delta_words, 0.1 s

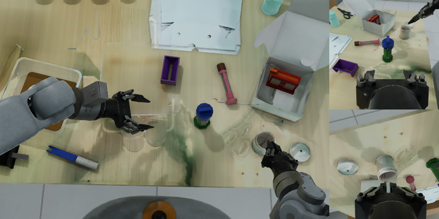R 293 1160 295, 0 71 70, -97 -18 18, 9. L -40 1105 361, 70 70 11, 15 0 -99, 72. Camera 1251, 0 95 32, 100 0 0

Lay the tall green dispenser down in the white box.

R left 32 up 16 away 2 tipaway 6 ccw 2 tipright 1 open 11 L right 0 tipaway 0 open 1
